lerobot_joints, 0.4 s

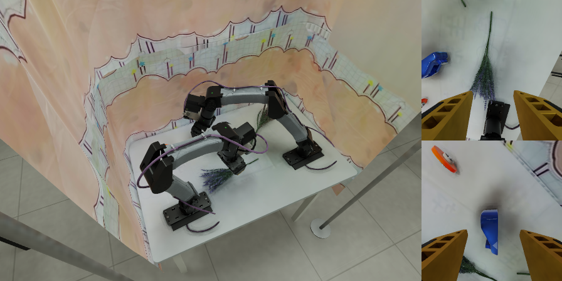R joints 57 132 124 -68 4 20, 282 108 104, 18 17 -97, 61 -79 -2, 79. L joints -85 69 60 -68 -4 -4, 33 84 150, 8 -21 -97, -98 -17 -5, 60. Camera -385 393 983, 54 -27 -80, -45 -89 0
{"right_j1.pos": 57.5, "right_j2.pos": 132.2, "right_j3.pos": 123.6, "right_j4.pos": -67.6, "right_j5.pos": 3.7, "right_j6.pos": 19.6, "right_grip.pos": 85, "left_j1.pos": -84.8, "left_j2.pos": 69.4, "left_j3.pos": 59.8, "left_j4.pos": -68.0, "left_j5.pos": -3.9, "left_j6.pos": -3.8, "left_grip.pos": 64}

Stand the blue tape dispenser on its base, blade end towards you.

{"right_j1.pos": 57.8, "right_j2.pos": 133.8, "right_j3.pos": 124.7, "right_j4.pos": -69.4, "right_j5.pos": 3.4, "right_j6.pos": 19.4, "right_grip.pos": 84, "left_j1.pos": -85.3, "left_j2.pos": 68.6, "left_j3.pos": 59.2, "left_j4.pos": -71.6, "left_j5.pos": -4.6, "left_j6.pos": -6.0, "left_grip.pos": 65}
